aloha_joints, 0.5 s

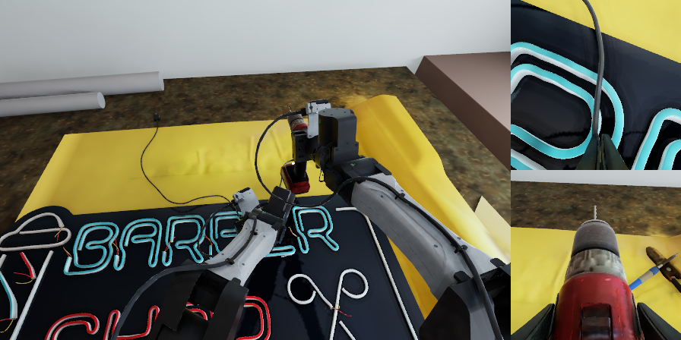R joints 11 116 103 -9 5 2, 603 -124 263, 92 9 -39, 10 -99 1, 51. L joints -31 133 99 -32 -35 -50, 499 41 31, 59 32 -74, 45 -89 -3, 3. Camera 115 49 706, 65 -7 -76, -10 -99 0
[-0.549, 2.329, 1.733, -0.551, -0.612, -0.864, 0.03, 0.198, 2.031, 1.797, -0.166, 0.090, 0.031, 0.52]

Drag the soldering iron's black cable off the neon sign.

[-0.448, 2.356, 1.797, -0.253, -0.529, -0.481, 0.00, 0.250, 2.111, 1.908, -0.101, 0.108, 0.034, 0.10]
